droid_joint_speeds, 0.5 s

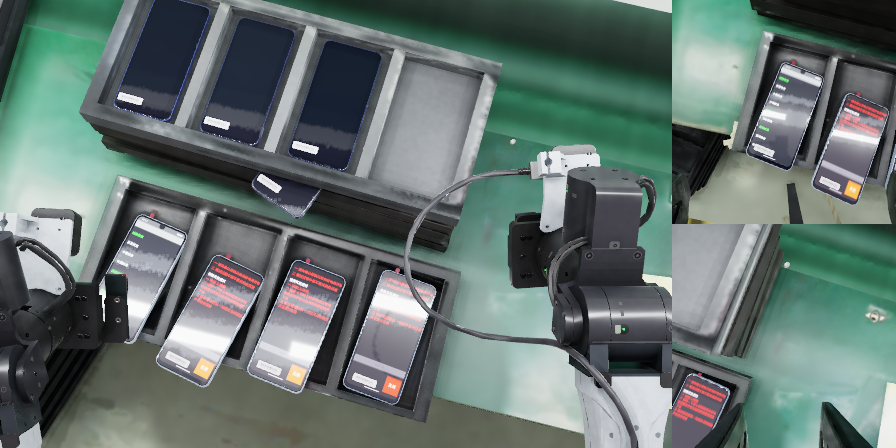R joints -6 75 90 -73 -1 -4, 302 -259 288, 53 -4 -85, -4 -100 3, 36. L joints 5 75 88 -74 7 10, 292 234 275, 49 -7 -87, -13 -99 1, 98. Camera 115 -22 1134, 24 -3 -97, -11 -99 0

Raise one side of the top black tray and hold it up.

[0.34, 0.00, -0.29, 0.41, 0.38, 0.42, 0.64, -0.35, -0.03, -0.34, 0.46, 0.07, 0.02, 0.00]
